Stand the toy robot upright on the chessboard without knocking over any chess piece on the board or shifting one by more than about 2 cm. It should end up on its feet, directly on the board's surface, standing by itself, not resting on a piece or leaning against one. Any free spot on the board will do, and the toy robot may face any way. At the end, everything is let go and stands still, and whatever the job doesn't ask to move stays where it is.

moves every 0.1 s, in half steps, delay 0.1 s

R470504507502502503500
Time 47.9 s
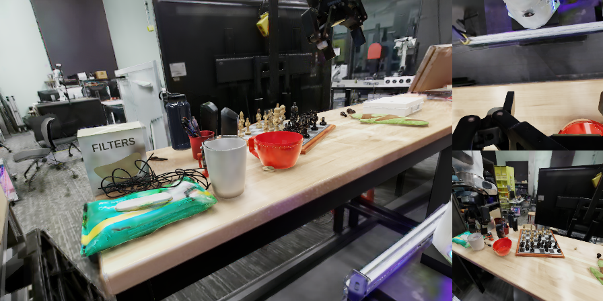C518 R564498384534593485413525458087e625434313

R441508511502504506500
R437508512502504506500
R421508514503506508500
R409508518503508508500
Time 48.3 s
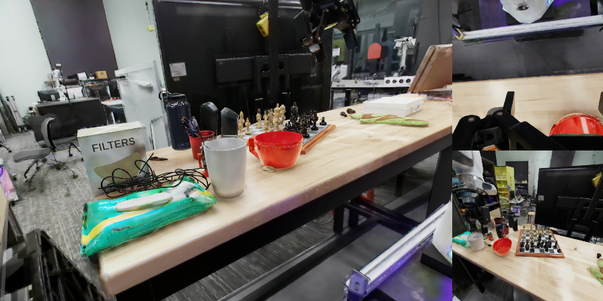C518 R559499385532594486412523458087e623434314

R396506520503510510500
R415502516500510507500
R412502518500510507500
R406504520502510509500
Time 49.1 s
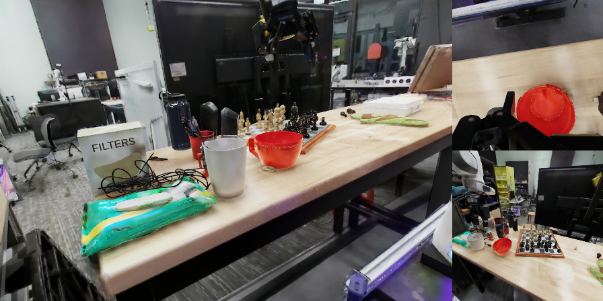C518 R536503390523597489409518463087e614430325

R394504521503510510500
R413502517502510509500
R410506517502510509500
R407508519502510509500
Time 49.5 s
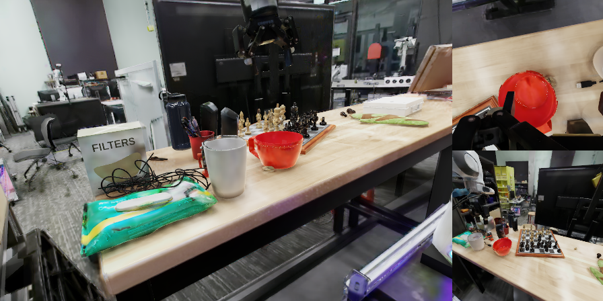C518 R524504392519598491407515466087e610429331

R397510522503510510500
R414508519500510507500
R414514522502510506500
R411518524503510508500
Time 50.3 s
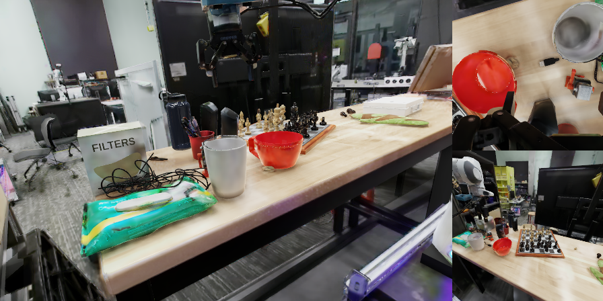C518 R503510395510599493404507472087e600429342

R412542526508508507500
R428534521506506505500
R433546517505508506500
R436556518506508508500
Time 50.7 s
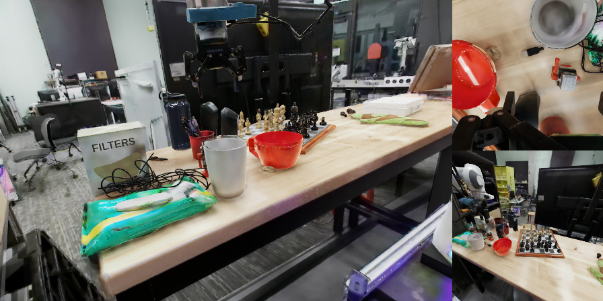C518 R492516398505600496403504475087e595430349

R438564517508508507500
R448556511506508505500
R462556506505506504500
R474550505504504502500
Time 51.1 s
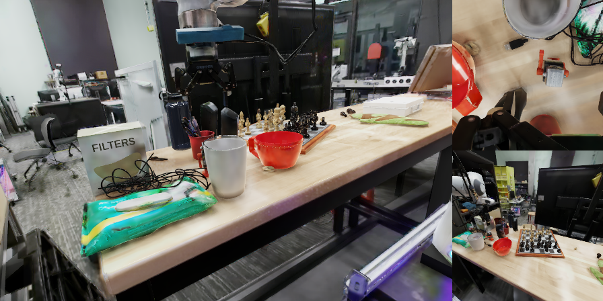C518 R484525400502600498402501478087e591432354

R484544505
R488540504
R490534503
R490528503504504502500
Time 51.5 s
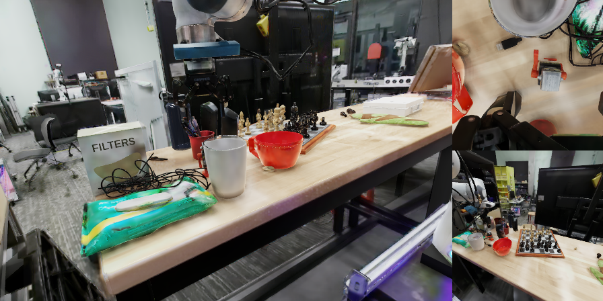C518 R482531400501600498402501478087e588433357

R490524503
R492522503
R492522503
R492522503
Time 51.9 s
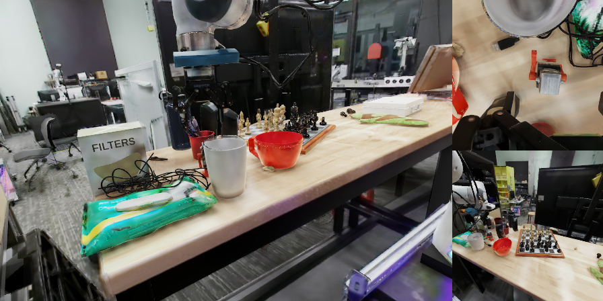C518 R482535401500600498402500479087e588433359

R492516503
R494510502
R494506502
R494504502
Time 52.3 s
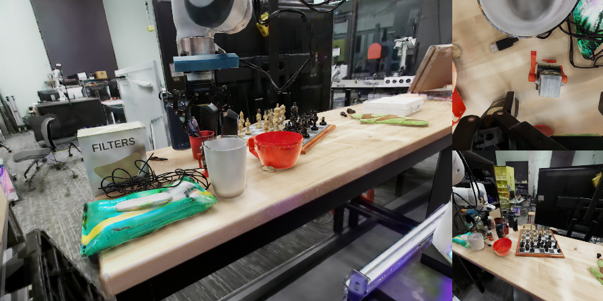C518 R481537401500600498402500479087e587434359

R494502502
R495502504
R497502502
hold
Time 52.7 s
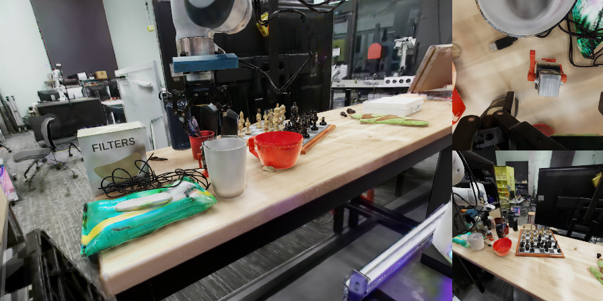C518 R481537401500600499402500480087e587434359

hold
hold
hold
hold
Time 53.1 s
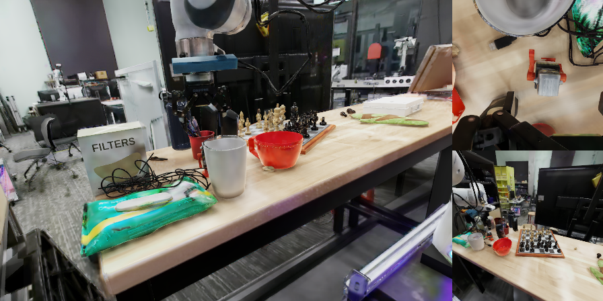C518 R481537401500600500402500480087e587434360

R501518502500506500500
R502534506500510500500
R505544506500510500500
R505540506500508500500
R504534505500506500500
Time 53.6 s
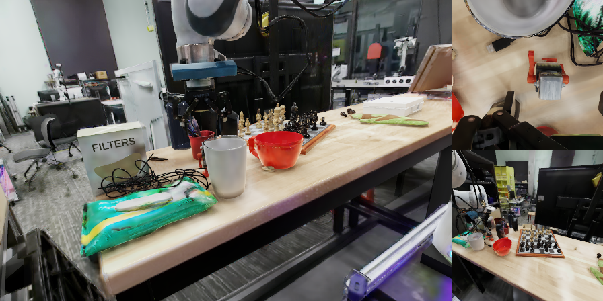C518 R481541401500600500401500484087e586434361

R502526503
R502522503
R502520503500504500500
R502520503
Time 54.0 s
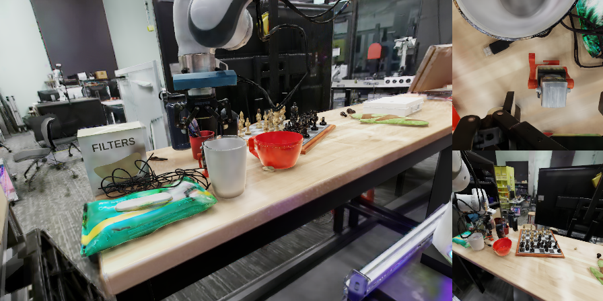C518 R481545402500600500401500486087e585435362

R502520503
R502518503
R502512503
R501508502
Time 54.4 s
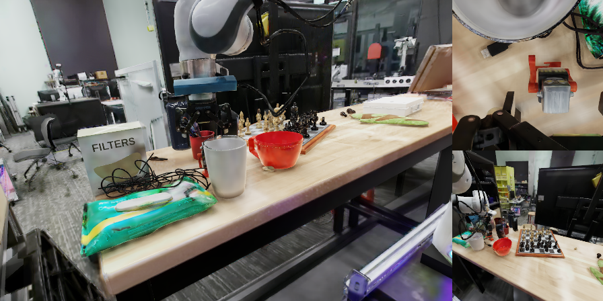C518 R481548402500600500401500487087e584436363

R501502502
hold
hold
R502500503
R502500503
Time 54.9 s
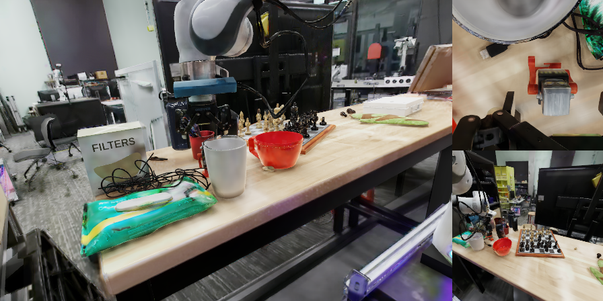C518 R481549402500600500401500487087e584436364

hold
hold
hold
hold
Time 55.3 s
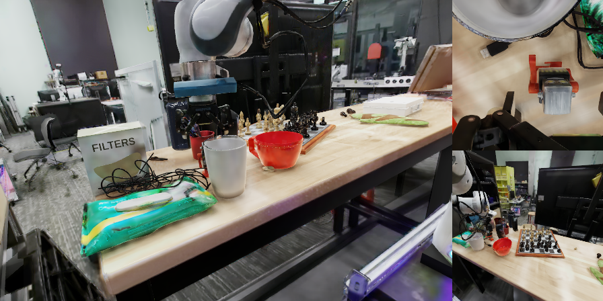C518 R481549402500600500401500487087e584436364

R502498499500500500460
R502498499500500500460
R503498500500500500460
R503498500500500500460
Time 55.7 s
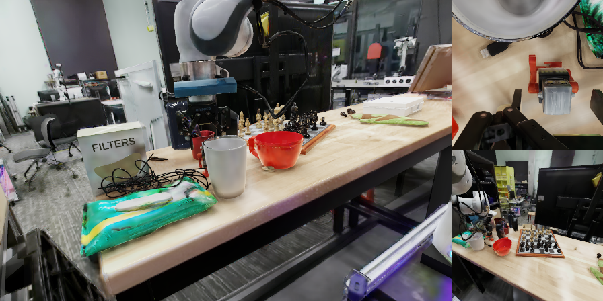C518 R481549402500600500401500487069e584436364

R503498500500500500460
R502498499500500500460
R502498499500500500460
R502498499500500500461
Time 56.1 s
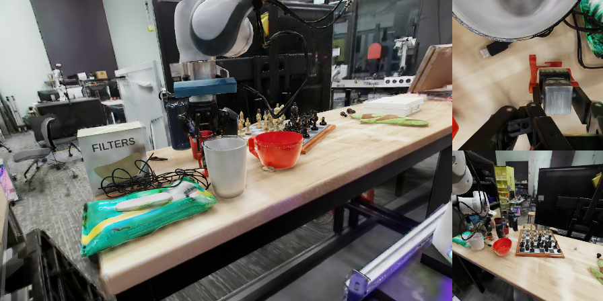C518 R481549402500600500401500487039e584436364

R502498499500500500461
R502498499500500500461
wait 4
R502470499
R500440500
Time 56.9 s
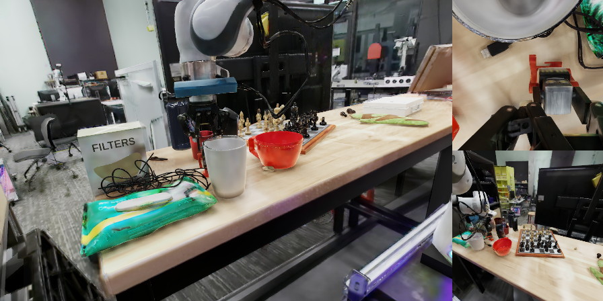C518 R481549402500600500401500487038e584436363

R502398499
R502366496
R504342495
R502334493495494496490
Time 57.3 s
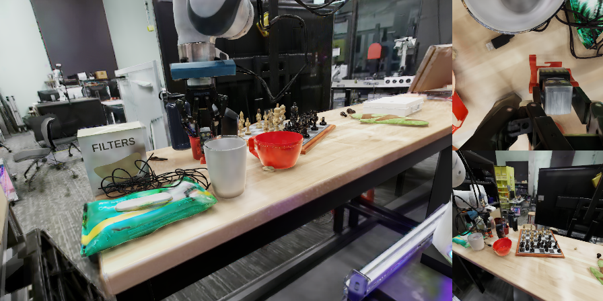C518 R481536403499600502401499489038e587433359

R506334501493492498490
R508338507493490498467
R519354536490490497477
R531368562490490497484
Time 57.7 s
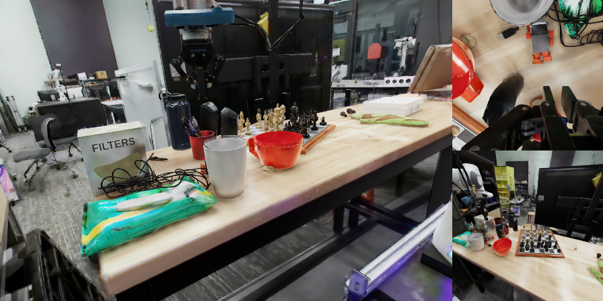C518 R482511403499600504401500487011e592431353

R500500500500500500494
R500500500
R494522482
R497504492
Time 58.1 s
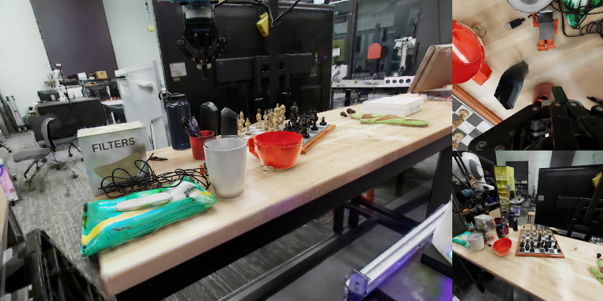C518 R484503406499600505401500487000e593431352

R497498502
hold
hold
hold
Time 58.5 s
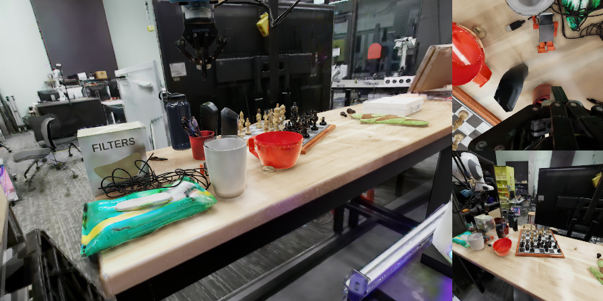C518 R484503406499600505401500487000e593430351

R495528494497496500540
R492554486497494500540
R488582477497492500540
R485598474496490501540
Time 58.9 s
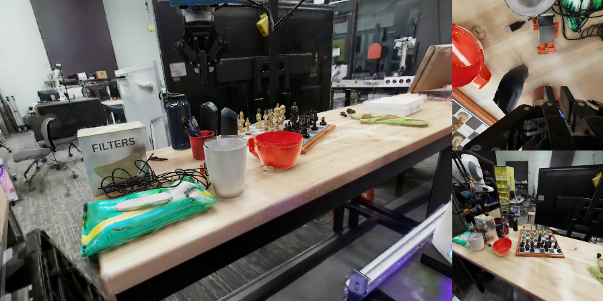C518 R484506405499600505401500486017e593431352

R487594475496490501538
R488594477496490501529
R488594477496490501519
R488592477498488501511
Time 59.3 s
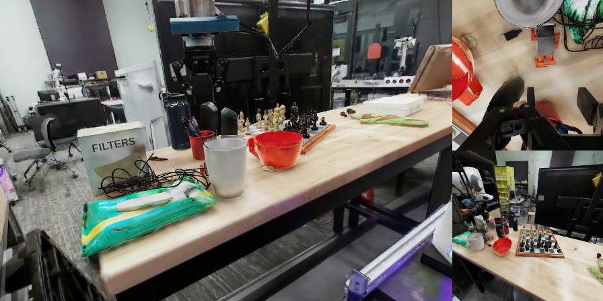C518 R483518402499600503401500484049e592431353

R487596480498488501500
R488596481498488501500
R490592487500490500500
R491570492500490500500
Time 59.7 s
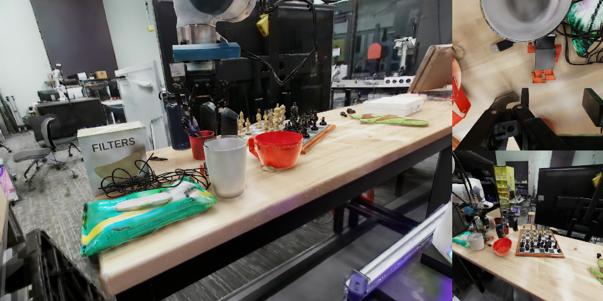C518 R482533399498600502402498481060e590432355

R492560496500492500500
R492550496502494499500
R493546498
R493544498
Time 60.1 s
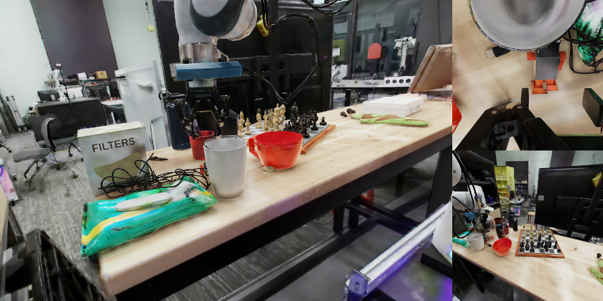C518 R482541398498600501402498479060e588433358

R493538498
R492534499
R492532499
R493530498
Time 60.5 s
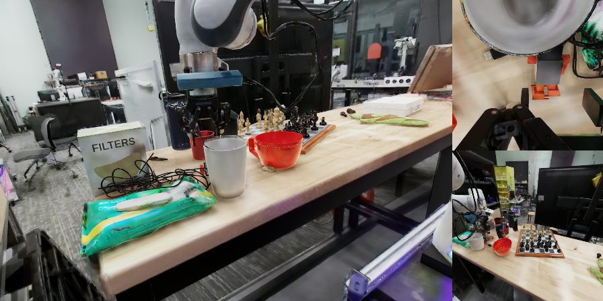C518 R481545398498600501402499478060e586434359

R493530498
R493526498
R494520499
R494516499
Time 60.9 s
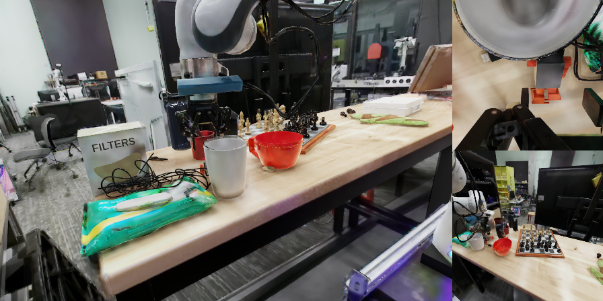C518 R481548398498600501402499478060e585434360

R494512499
R494512499
R494512499
R494510499
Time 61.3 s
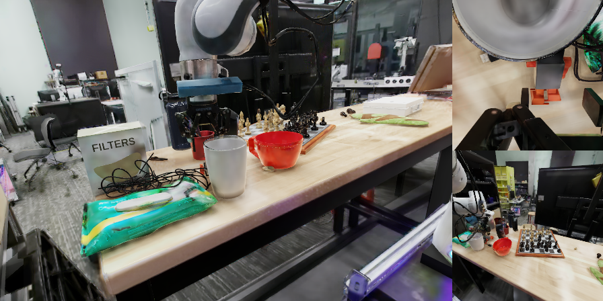C518 R481548398498600501403499478060e585435361

R497508500
R498504501
hold
hold
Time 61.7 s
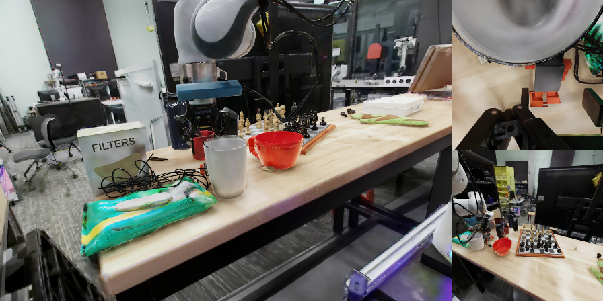C518 R481550397499600502403499477060e584435361

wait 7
R500520500
R500540500499500498500
R502544499
R502552496
R503552498
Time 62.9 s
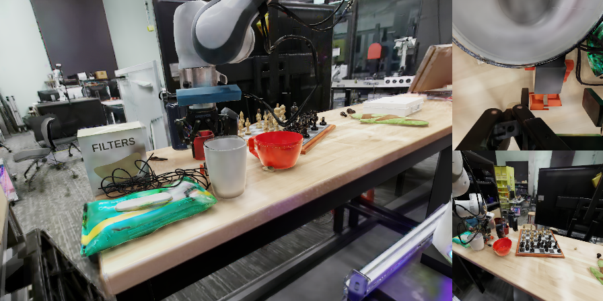C518 R480553398499600502403499477060e583436363

R503548498
R503542498
R503530498
R503524498
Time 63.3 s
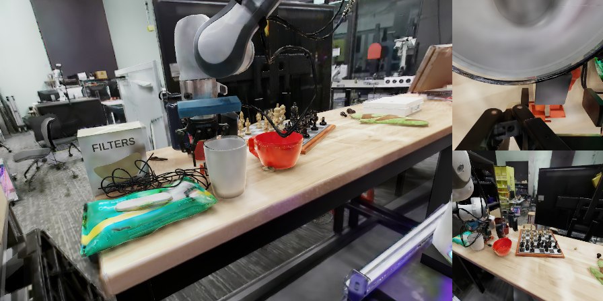C518 R480559398499600501403500477060e581438365

R506522498
R506524498
R506526498
R506528498
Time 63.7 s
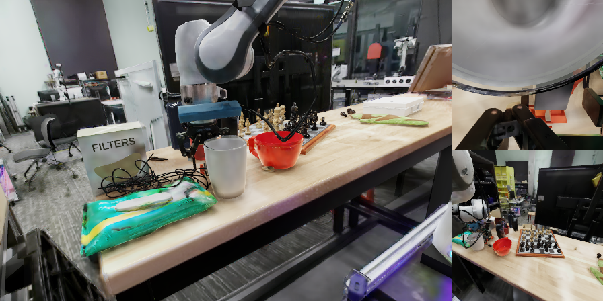C518 R480562398499600501403500477060e580438366

R506522498
R506516498
R506510498
R506508498
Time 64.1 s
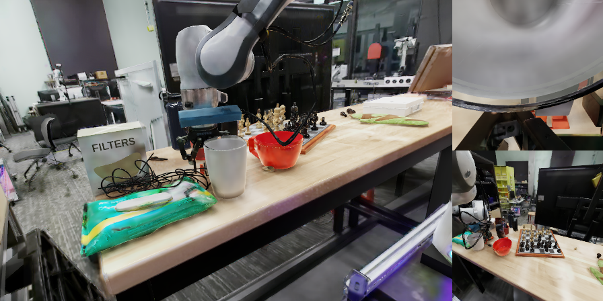C518 R480564398499600501403500477060e579439367

R503506498
R503504498
hold
hold
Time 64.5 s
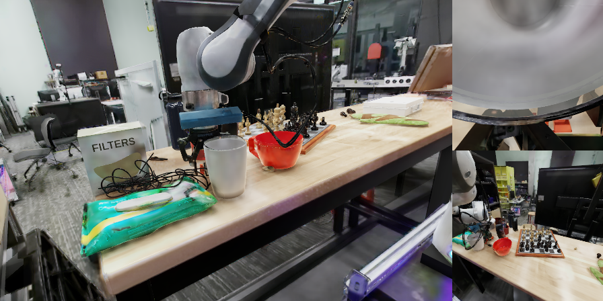C518 R480565397499600501403500477060e579439367

hold
hold
R501498502500498500460
R500498500500498500460
R500498500500498500460
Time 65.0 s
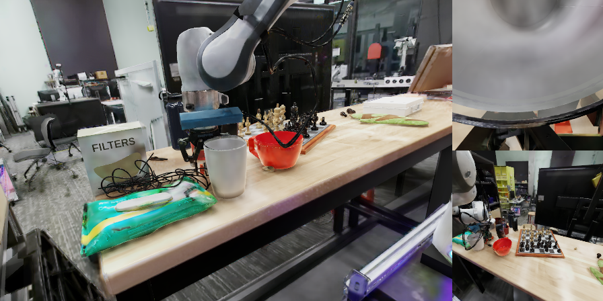C518 R481565397499600501403500477052e579439367

R500498500500500500460
R500498500500500500460
R500498500500500500460
R500498500500500500460
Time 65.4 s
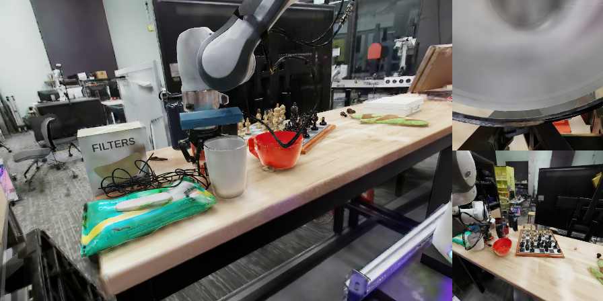C518 R481565397499600501403500477045e579439367

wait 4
R494474509
R488452517
R483410525
R485378526
R493350518
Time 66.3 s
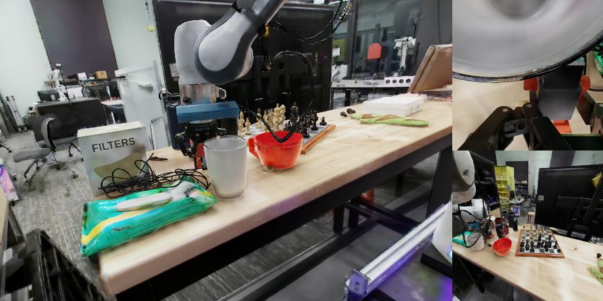C518 R478561399498600503403499478045e579439367

R500336507495498496490
R507332500489502498490
R511334494486506501490
R519340506476516508490
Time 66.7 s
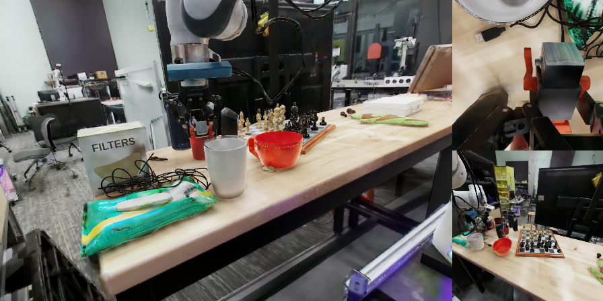C518 R476536403498600503402498480045e585435360

R527348520471524514490
R540382540469526515490
R547414557471526514490
R551440562471524514490
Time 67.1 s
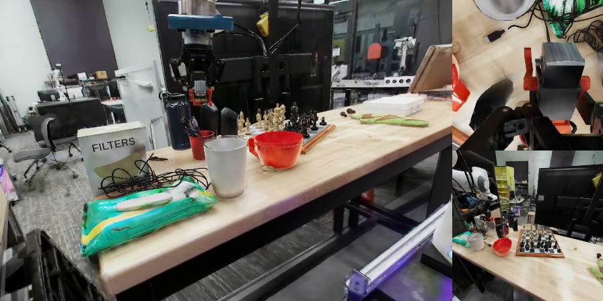C518 R480515407490599494401489493045e591432356

R536466538476514508490
R535480541477514509490
R538488544477516509490
R545490557474518512490
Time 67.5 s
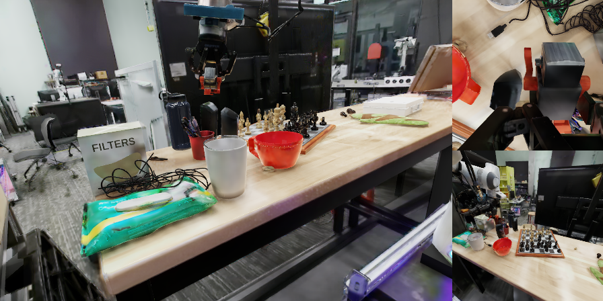C518 R486510417483598487402484506045e594431356

R539492543478512511490
R542494546478514511490
R540498547477516512490
R545502557475518513490
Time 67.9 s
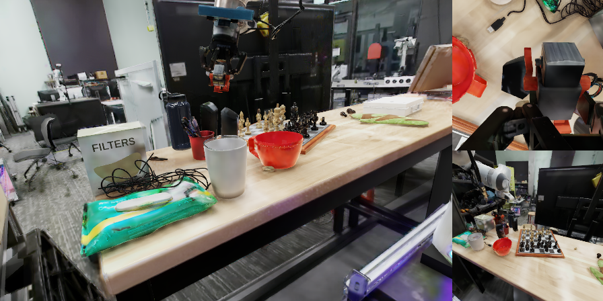C518 R492509426476595482404479518045e596431358

R537502543478512511490
R536504548477514512490
R535504551475516513490
R540504560475518516490
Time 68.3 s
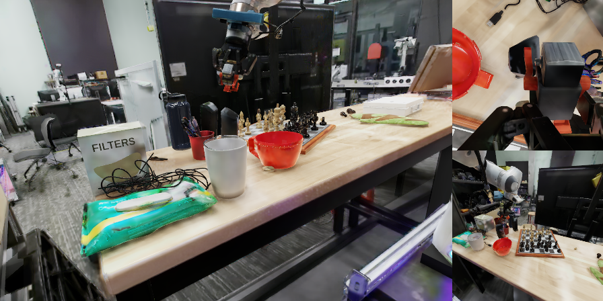C518 R499510435469592477407476529045e597431361

R530502547478512514490
R529500553478512514490
R529496556476514515490
R533494568476518518490
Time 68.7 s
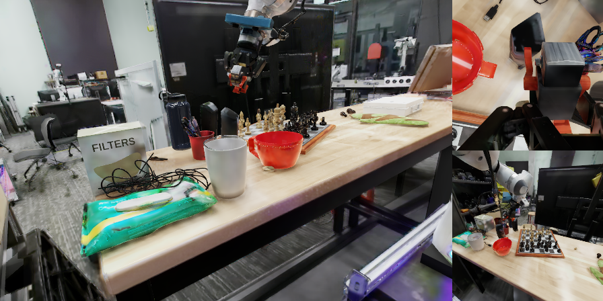C518 R505511444462589474412474541045e598432364

R523494555479512516490
R526494558478514517490
R525494564478514517490
R532494573474518519490
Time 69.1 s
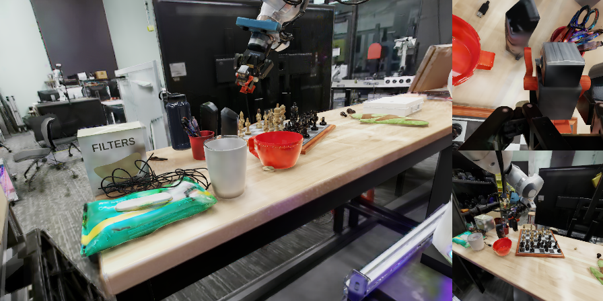C518 R511512452455585472418473550045e599433368

R523494558479512516490
R525494564478514517490
R524492567479516518490
R532492576476518521490
